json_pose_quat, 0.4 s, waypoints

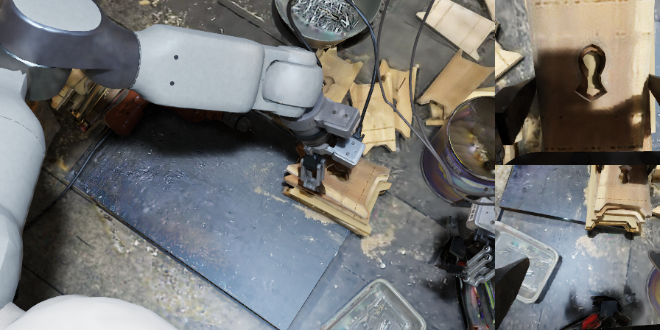R 441 -141 242, -14 52 -84, 97 26 0, 100. L 479 61 104, 4 -38 -92, -99 -10 0, 90. Camera 114 5 1186, 25 17 -95, 57 -82 0
{"right": {"position": [0.441, -0.141, 0.242], "rotation": [0.223, -0.583, -0.763, -0.172], "gripper": 0.100}, "left": {"position": [0.479, 0.061, 0.104], "rotation": [0.129, 0.728, -0.657, 0.145], "gripper": 0.090}}

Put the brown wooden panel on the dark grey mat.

{"right": {"position": [0.441, -0.140, 0.242], "gripper": 0.101}, "left": {"position": [0.462, 0.087, 0.129], "rotation": [0.117, 0.772, -0.607, 0.149], "gripper": 0.069}}
